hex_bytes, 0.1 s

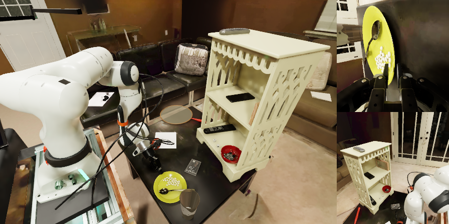R -65 889 593, 54 54 -64, -35 84 41, 17. Camera 915, -1 59 81, 100 2 0

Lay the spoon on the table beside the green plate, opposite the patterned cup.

8097D374D800800800CD7
